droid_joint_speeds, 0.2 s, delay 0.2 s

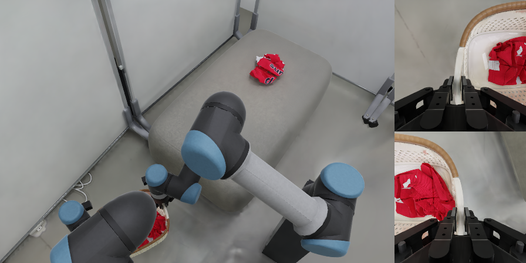R joints -169 -33 110 -167 -90 41, 509 -13 373, -1 0 -100, -50 -87 0, 11. L joints -192 -29 93 -154 -90 18, 654 243 373, -1 0 -100, -50 -87 0, 11. Camera 124 305 1677, 30 -45 -84, -83 -56 0

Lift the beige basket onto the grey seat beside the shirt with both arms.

[-0.22, -0.25, 0.13, 0.14, 0.01, -0.33, 1.00, -0.16, -0.18, 0.05, 0.14, 0.00, -0.23, 1.00]
